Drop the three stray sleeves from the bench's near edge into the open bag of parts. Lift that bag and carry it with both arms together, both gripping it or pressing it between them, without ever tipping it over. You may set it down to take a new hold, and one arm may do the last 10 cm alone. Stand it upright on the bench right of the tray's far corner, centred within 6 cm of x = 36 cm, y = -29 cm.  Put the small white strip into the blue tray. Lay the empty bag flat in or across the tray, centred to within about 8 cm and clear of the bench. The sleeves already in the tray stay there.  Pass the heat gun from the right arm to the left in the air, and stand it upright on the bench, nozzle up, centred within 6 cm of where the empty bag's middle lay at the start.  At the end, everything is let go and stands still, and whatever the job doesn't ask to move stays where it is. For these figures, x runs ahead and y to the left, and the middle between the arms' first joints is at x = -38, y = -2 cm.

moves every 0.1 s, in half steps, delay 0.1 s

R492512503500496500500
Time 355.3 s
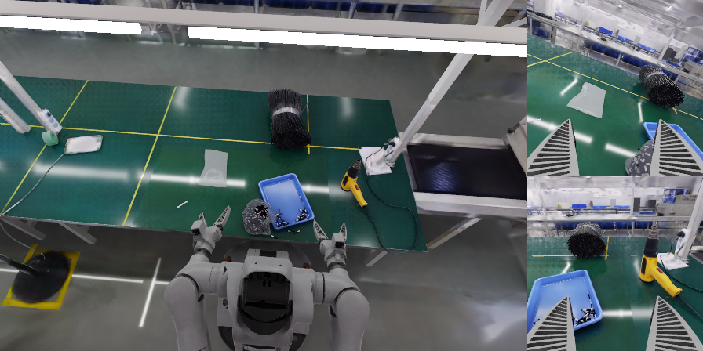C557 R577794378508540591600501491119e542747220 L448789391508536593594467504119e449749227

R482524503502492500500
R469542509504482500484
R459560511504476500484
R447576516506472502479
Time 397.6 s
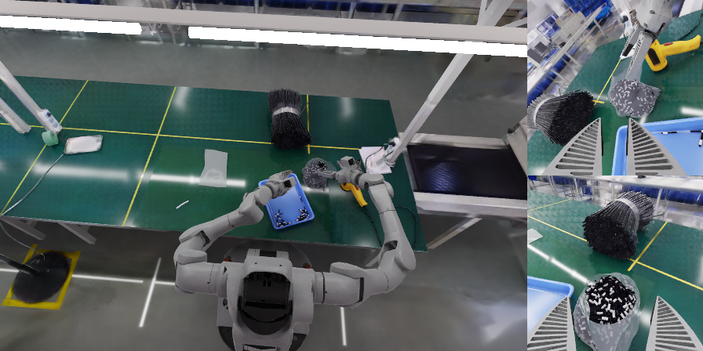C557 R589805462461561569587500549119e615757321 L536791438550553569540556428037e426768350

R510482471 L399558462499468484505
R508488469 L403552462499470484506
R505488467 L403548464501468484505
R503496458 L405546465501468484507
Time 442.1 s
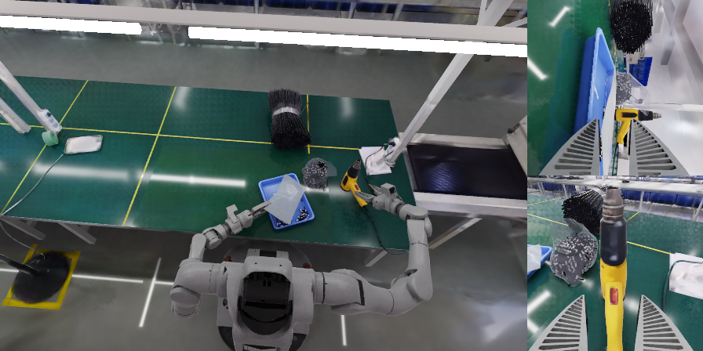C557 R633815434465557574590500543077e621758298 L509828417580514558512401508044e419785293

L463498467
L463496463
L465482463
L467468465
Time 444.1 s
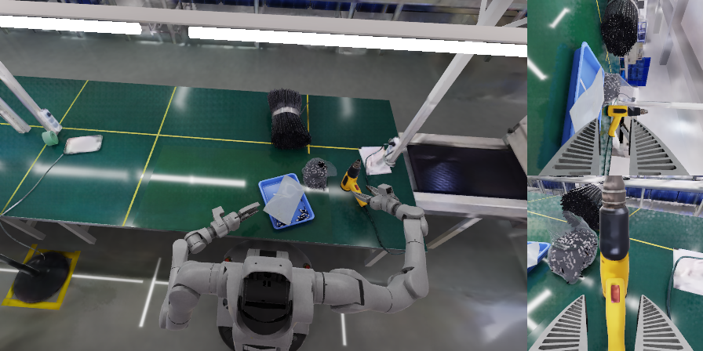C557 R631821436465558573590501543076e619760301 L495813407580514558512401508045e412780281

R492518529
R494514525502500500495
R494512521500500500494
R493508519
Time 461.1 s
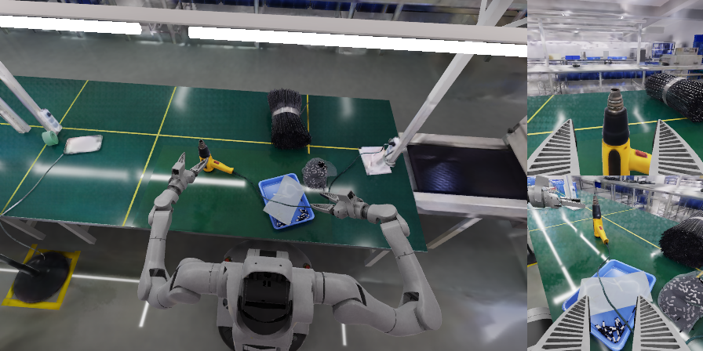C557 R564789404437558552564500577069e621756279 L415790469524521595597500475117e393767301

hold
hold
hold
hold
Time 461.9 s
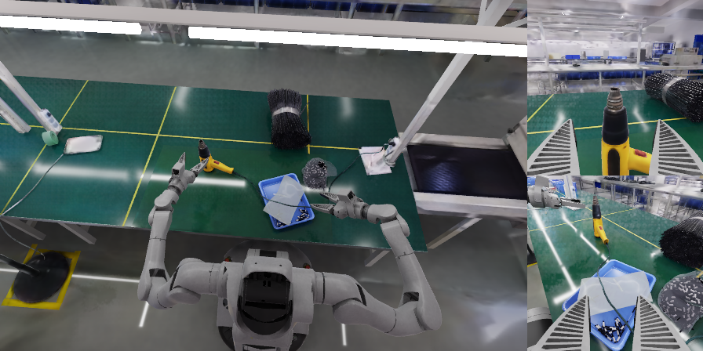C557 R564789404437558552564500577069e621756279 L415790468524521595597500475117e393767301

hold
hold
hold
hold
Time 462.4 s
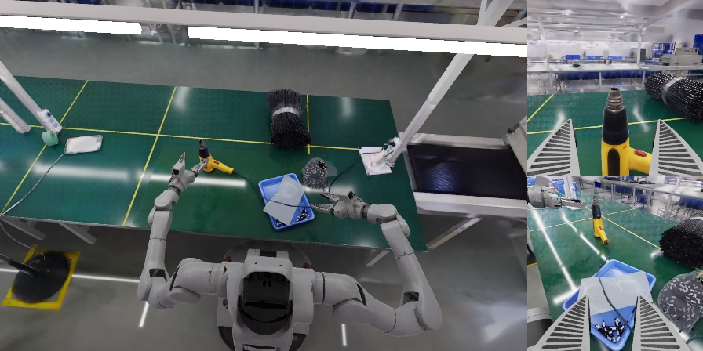C557 R564789404437558552564500577069e621756279 L415790468524521595597500475117e393767301

done
